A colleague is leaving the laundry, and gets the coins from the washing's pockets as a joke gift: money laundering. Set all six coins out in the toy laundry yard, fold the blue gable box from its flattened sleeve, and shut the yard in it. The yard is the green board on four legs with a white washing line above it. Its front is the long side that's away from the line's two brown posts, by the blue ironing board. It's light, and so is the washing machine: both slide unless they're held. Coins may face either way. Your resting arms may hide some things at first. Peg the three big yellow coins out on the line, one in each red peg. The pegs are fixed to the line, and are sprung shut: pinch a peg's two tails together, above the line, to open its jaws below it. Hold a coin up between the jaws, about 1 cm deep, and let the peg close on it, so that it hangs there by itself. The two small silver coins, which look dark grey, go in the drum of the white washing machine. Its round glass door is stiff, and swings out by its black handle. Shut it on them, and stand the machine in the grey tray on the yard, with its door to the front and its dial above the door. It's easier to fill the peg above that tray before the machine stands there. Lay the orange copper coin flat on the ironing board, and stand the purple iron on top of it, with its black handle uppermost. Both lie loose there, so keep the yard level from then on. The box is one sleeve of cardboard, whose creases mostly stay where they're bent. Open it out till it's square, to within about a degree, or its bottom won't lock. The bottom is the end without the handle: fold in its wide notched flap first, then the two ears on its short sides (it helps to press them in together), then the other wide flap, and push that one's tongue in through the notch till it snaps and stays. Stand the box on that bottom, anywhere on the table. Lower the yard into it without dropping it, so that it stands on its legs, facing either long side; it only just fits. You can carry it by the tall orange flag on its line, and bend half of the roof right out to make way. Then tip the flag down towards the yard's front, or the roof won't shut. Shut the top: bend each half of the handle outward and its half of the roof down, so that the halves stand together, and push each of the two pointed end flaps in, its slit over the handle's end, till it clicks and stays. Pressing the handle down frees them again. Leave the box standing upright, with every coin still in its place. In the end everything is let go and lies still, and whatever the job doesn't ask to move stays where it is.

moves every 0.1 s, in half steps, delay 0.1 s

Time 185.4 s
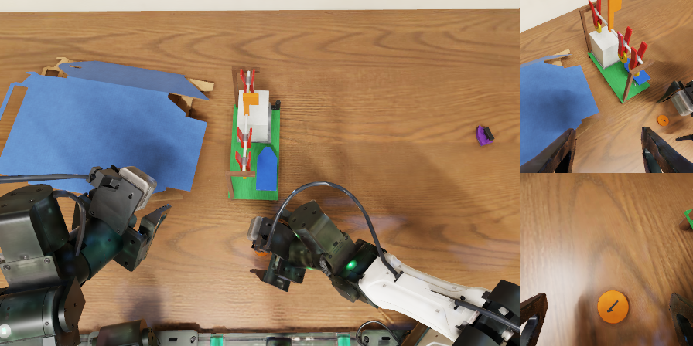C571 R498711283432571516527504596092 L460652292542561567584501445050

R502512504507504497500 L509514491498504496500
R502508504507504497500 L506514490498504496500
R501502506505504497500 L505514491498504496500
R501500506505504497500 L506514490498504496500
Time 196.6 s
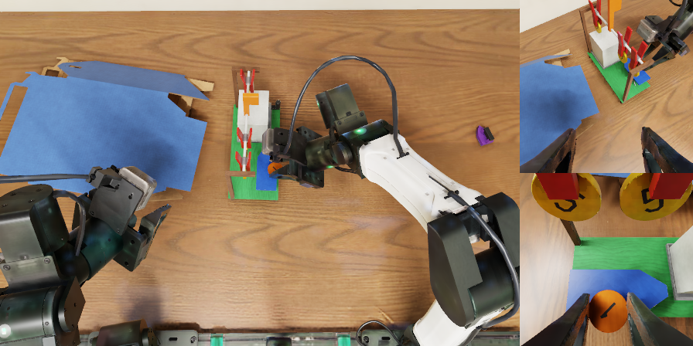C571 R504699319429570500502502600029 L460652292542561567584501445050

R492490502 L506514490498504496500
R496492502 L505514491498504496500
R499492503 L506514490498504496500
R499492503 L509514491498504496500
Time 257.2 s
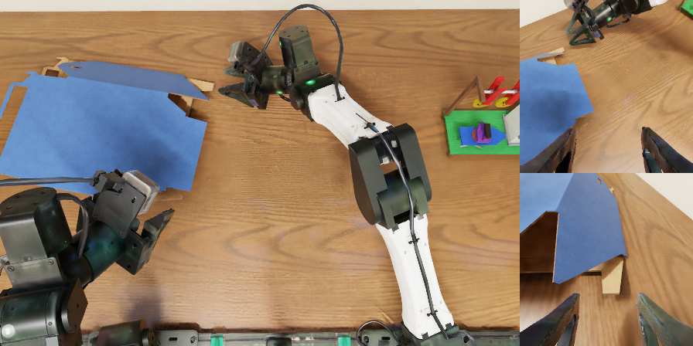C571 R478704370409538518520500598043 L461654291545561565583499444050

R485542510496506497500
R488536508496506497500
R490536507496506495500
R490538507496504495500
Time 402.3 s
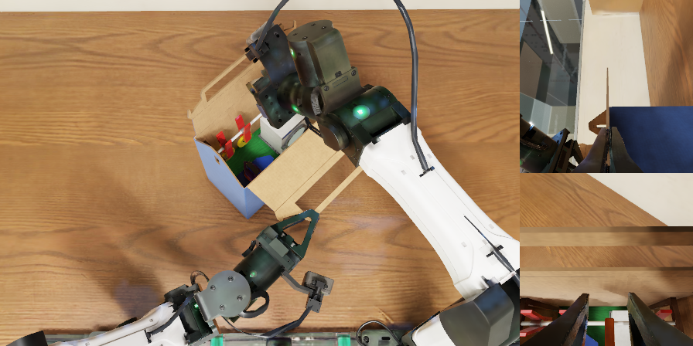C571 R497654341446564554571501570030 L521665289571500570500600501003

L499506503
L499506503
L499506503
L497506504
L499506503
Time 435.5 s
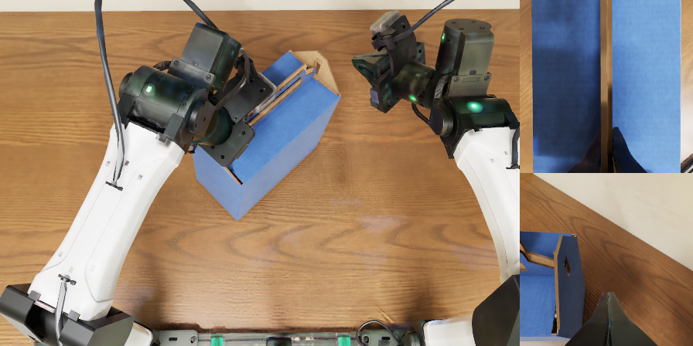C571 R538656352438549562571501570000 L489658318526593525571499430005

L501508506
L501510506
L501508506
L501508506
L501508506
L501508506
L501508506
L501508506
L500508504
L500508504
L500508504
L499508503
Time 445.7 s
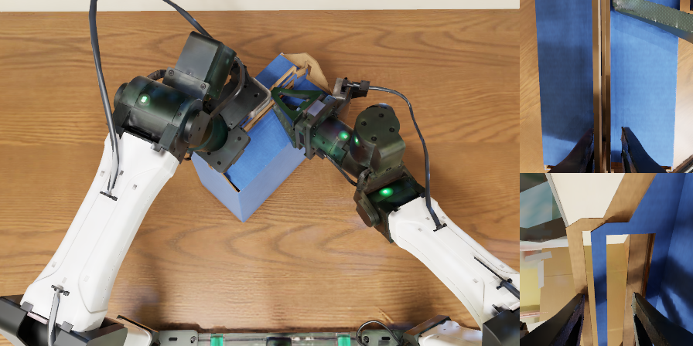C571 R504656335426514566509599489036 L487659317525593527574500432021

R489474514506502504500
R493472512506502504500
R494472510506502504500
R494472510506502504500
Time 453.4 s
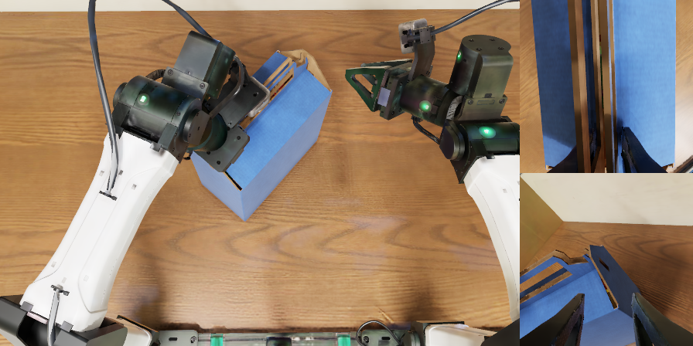C571 R536650344429539559570546554036 L487659317525593527574500433021

R513530532534472460500
R512530534535472461500
R514532533532474460500
R503528530528476465500
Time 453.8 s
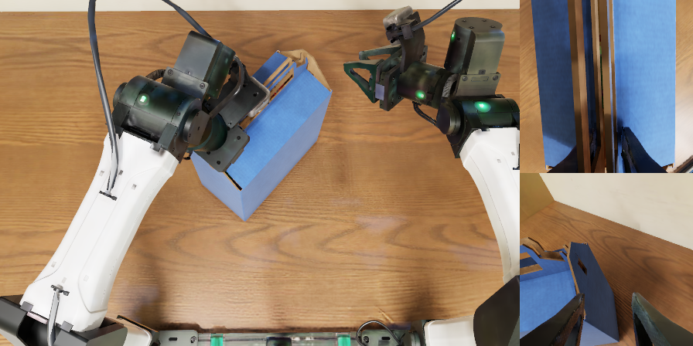C571 R536653351429543556569523569036 L487659317525593527574500433021

R493522523523482469500
R487518515518486476500
R481512502510490484500
R480510496503492492500
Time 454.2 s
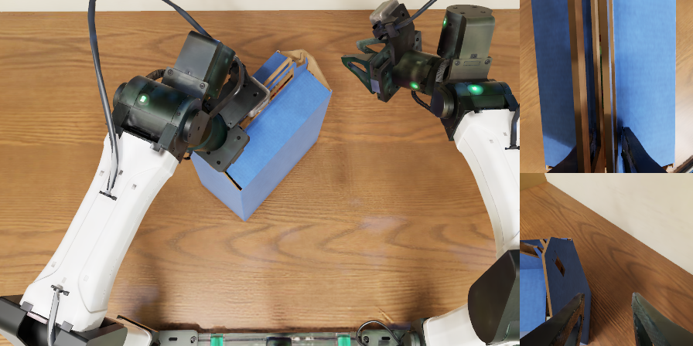C571 R536655356432546557566504575036 L487659317525593527574500433021

R483508492500494496500
R485508492
R482510491
R482508491
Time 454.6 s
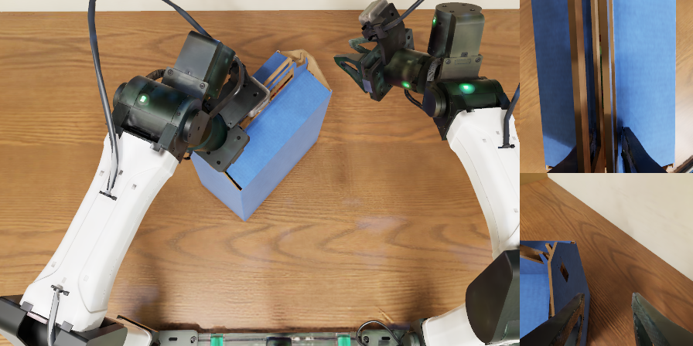C571 R533655356432547557564500577036 L487659317525593527574500433021

R488506493
R493506494
R497506495
R497508493
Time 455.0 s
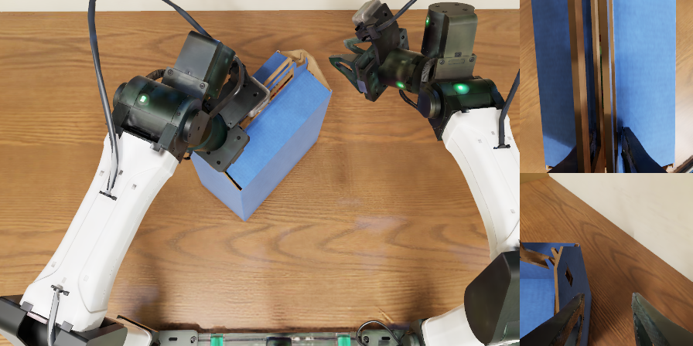C571 R531655356432547557564499577036 L487659317525593527574500433021

R497508493
R498508492
R498508492
R498508492
R498508492
R498508492
R498508492
R499508494
R499508494
R499508494
R499508494
R499508494
R499508494
R500508496
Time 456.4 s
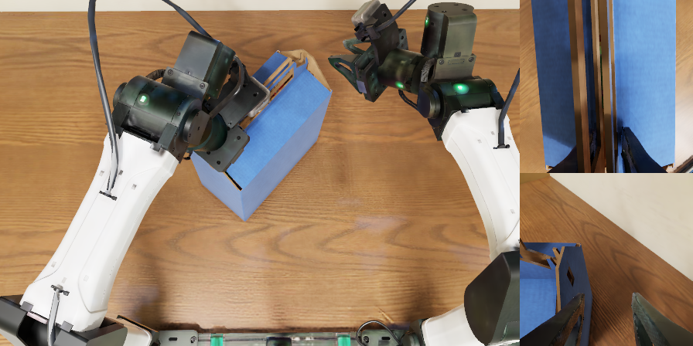C571 R531655356432547556563500577036 L487659317525593527574500433021

R501508497
R501508497
R501508497
R501508497
R501508497
R501508497
R501508497
R501508497
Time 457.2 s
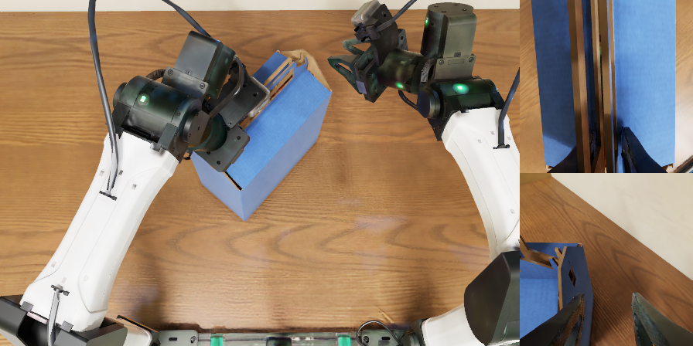C571 R530655355432547555563500578036 L487659317525593527574500433021

R502504499
hold
hold
hold
R500500500500500500464 L503500505496498502500
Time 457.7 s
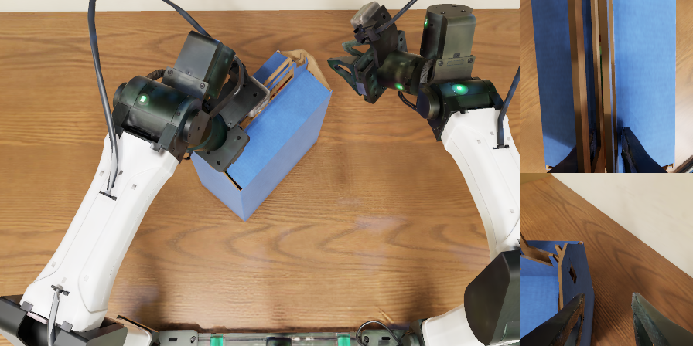C571 R530656355432548555563501578036 L487659317525593527574500433021

R500500500500500500464 L505500511494494505500
R500500500500500500487 L505500511497494504500
L502502510499492503500
L503504505501494502500
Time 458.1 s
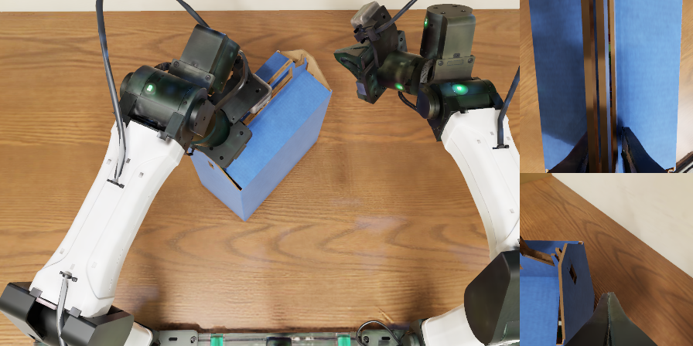C571 R530656355432548555563501578000 L488660318523594524575498434021

L503508505
L502512504
L501516502
L498522496
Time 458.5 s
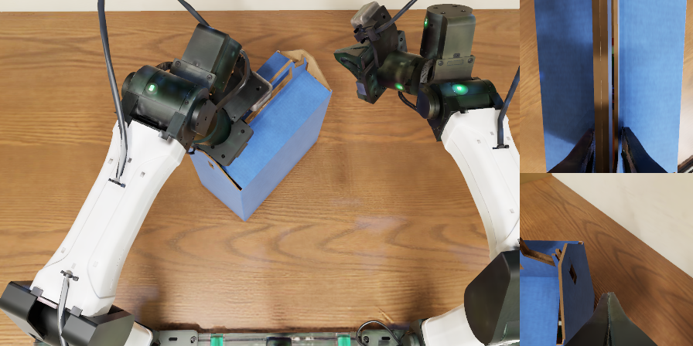C571 R530656355432548555563501578000 L488660319523594525576499435021

L497520495
L497514493
L497510493
L497510493
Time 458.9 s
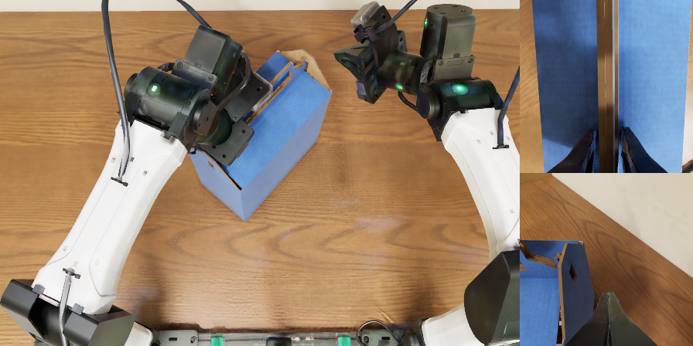C571 R530656355432548555563501578000 L488661319523594526576499435021

L497510493
L497510493
L497510493
L497508493
L497504493
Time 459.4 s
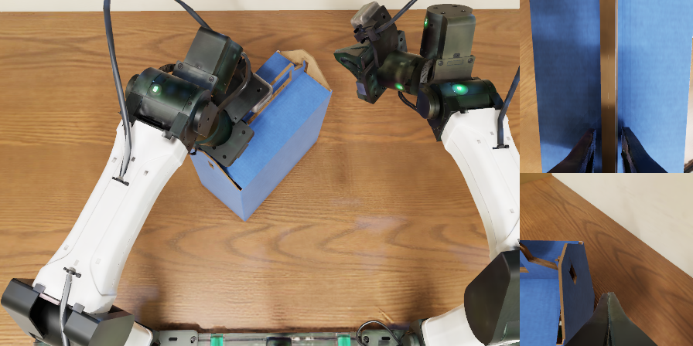C571 R530656355432548555563501578000 L488662319522594525576499435021

L497500495
L500498496
L500496496
L500498496
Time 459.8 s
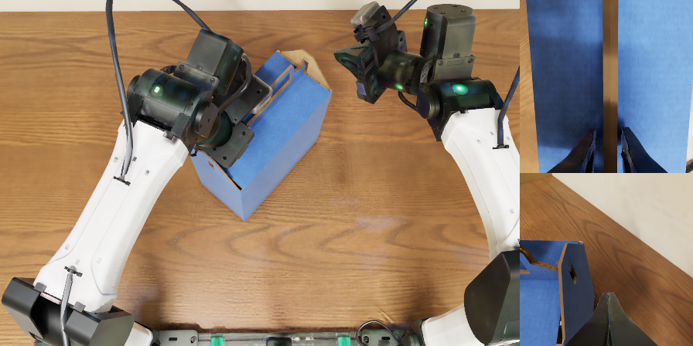C571 R530656355432548555563501578000 L488663319522594524576499435021

L500498496
L498496496
L500496496
L500496496
L500496496
L500496496
L500496496
L500496496
L498498496
L499496498
hold
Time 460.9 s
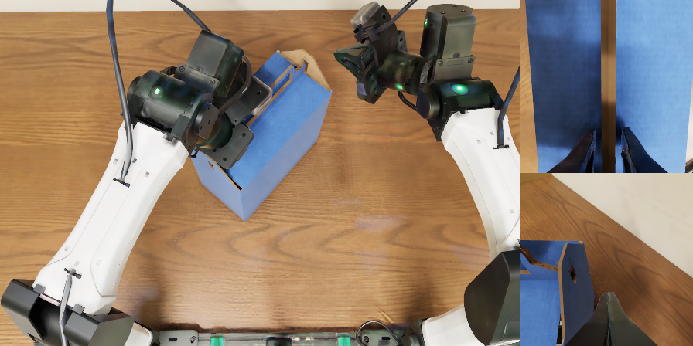C571 R530656355432548555563501578000 L488663319521595525576499436021

hold
hold
L500498500500500500479
L500500500500500500479
L500502500500500500495
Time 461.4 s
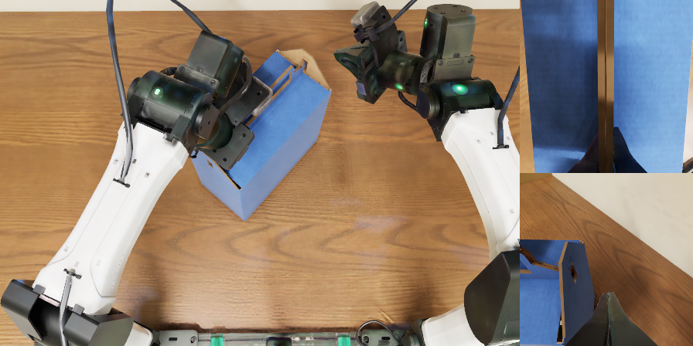C571 R530656355432548555563501578000 L488663318521595524576499435005

hold
hold
L497500504
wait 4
R487502500
R471504500500502500500
R460506499
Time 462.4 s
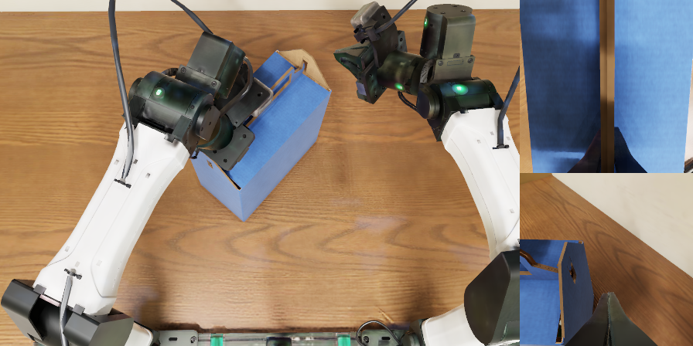C571 R530656355431548555563501578000 L488663318521595524576499435005

R453504500
R467500496499506498500
R475496490499508498500
R482494484502508499500
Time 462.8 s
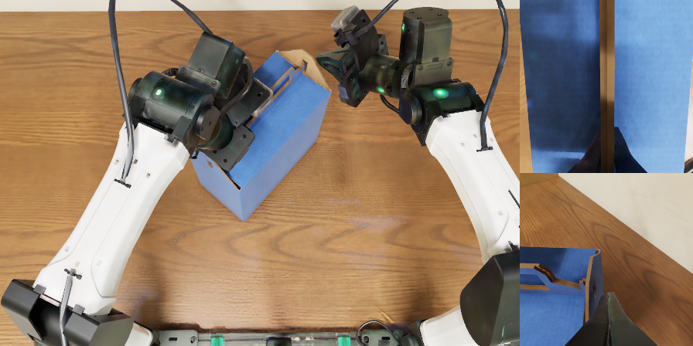C571 R523657353430548553561502579000 L488663318521595524576499435005

R482486482504508498500
R489474485506506499500
R486472484507504501500
R486478484507504501500
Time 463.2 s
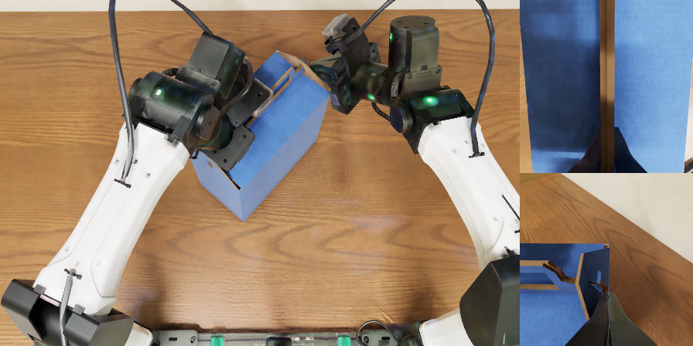C571 R521659351432550553563503578000 L488663318521595524576499435005

R482480482507502501500
R486480484507502501500
R486480484507502501500
R482484482
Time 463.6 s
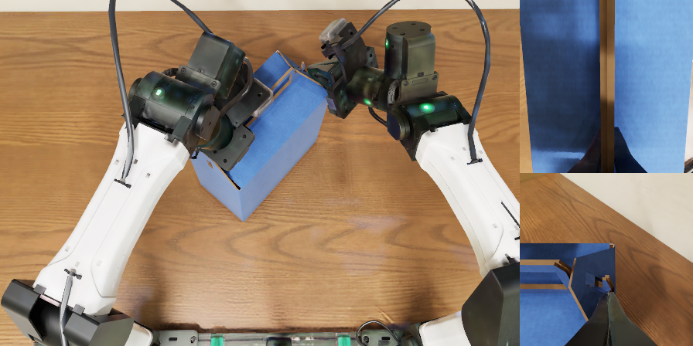C571 R520659350433550555564502577000 L488663318521595524576499435005

R482486480
R482486480
R481486483
R481488483
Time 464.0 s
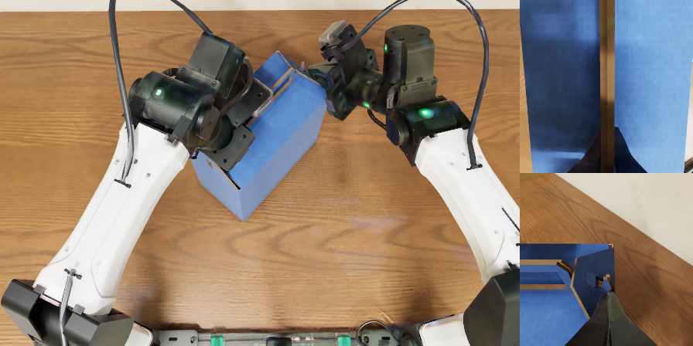C571 R520659349434549557565500576000 L488663318521595524576500435005

R481488483
R481488483
R481488483
R481488483
R482490484
R482494486499494503500
